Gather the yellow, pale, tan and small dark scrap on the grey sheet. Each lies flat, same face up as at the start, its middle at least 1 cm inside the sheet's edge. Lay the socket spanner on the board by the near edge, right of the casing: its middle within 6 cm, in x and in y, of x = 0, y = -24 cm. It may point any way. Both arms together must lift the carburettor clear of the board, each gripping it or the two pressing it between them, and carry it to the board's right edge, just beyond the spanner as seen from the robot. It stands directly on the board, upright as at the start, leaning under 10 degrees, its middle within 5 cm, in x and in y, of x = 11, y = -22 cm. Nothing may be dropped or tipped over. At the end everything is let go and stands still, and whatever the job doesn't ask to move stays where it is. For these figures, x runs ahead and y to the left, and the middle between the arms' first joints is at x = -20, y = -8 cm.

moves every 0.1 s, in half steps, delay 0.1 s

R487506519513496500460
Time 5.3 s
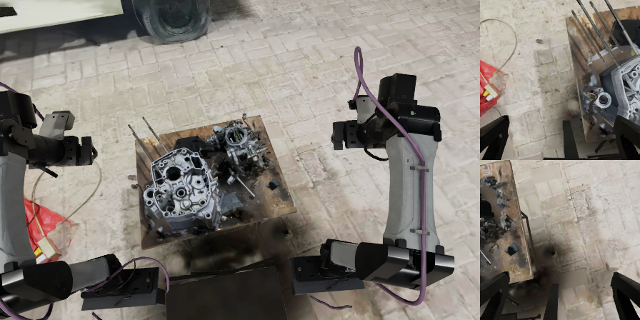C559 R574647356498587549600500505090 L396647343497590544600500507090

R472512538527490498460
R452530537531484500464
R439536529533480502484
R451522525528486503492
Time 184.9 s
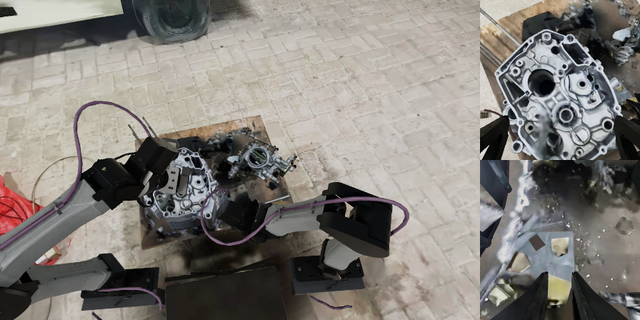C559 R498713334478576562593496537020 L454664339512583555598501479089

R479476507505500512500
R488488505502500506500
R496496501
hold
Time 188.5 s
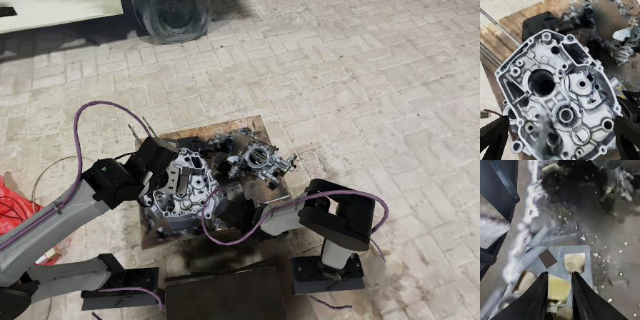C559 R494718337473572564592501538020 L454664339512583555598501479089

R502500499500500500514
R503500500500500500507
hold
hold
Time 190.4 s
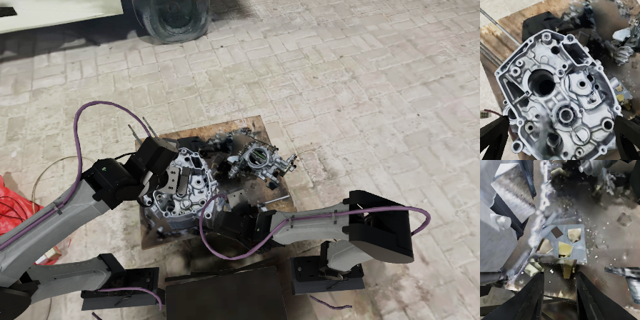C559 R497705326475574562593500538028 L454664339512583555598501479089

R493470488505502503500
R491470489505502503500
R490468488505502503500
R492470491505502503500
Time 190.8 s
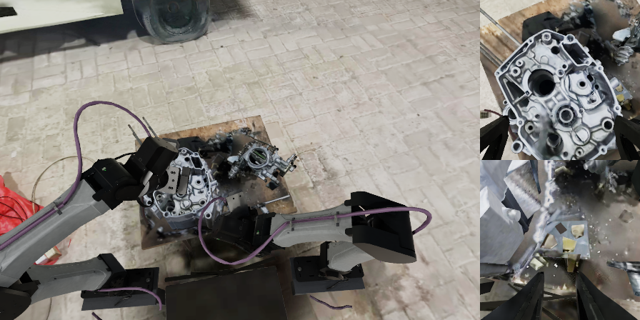C559 R496703323474574562592500539028 L454664339512583555598501479089

R495472497505502503500
R497476500505504503500
R497476503505504503500
R497476503505504503500
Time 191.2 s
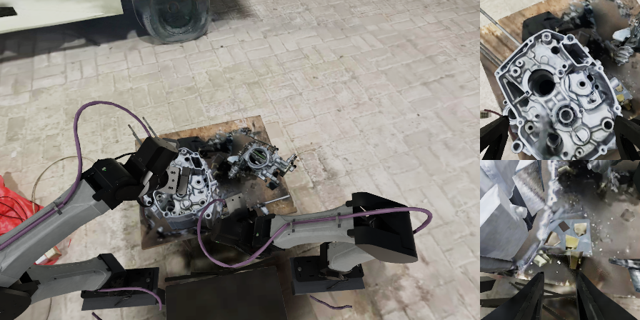C559 R496703322474574561592500539028 L454664339512583555598501479089

R494476502505504503500
R494480502505504503500
R498488501
R504498502
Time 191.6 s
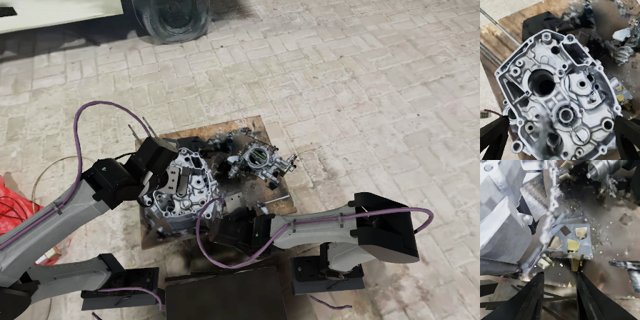C559 R495700322474573563593501538028 L454664339512583555598501479089

hold
hold
hold
hold
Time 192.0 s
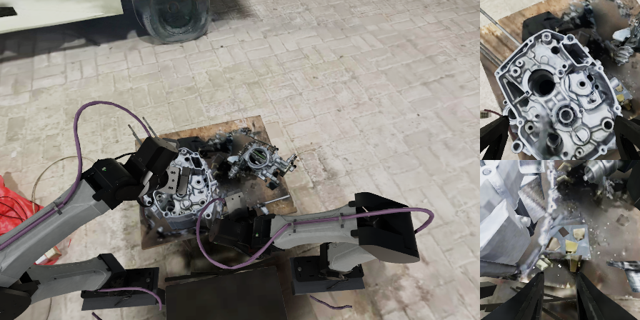C559 R495700323474572564593500537028 L454664339512583555598501479089

hold
hold
hold
hold
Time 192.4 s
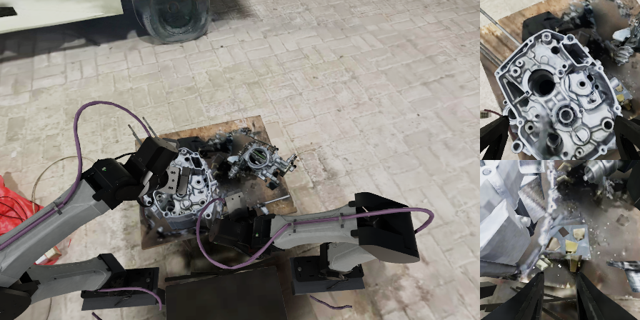C559 R495700323474572564593500537028 L454664339512583555598501479089

hold
hold
hold
hold
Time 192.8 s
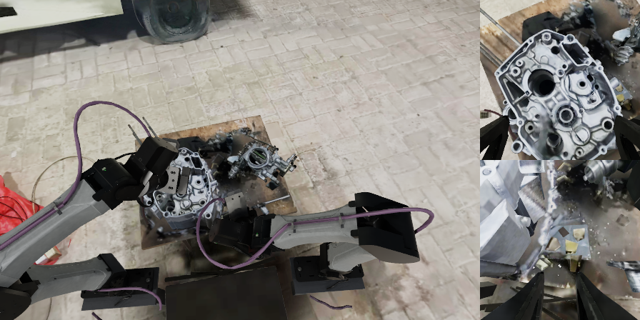C559 R495700323474572564593500537028 L454664339512583555598501479089

hold
hold
hold
hold
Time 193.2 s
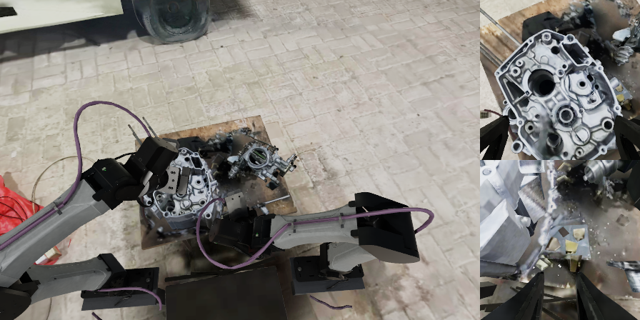C559 R495700323474572564593500537028 L454664339512583555598501479089

done
